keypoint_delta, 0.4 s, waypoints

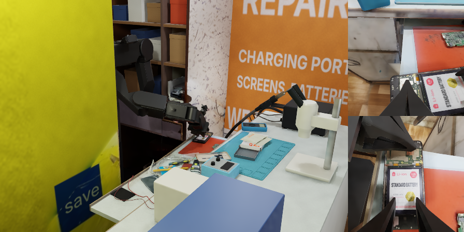R 148 758 1775, 24 81 53, 91 -1 -41, 30. L 189 757 1855, 70 57 -43, -53 1 -85, 0. Camera 789, 0 34 94, 100 0 0

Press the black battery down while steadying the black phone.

R500511505493502500501502497 L492515498495504501496504500
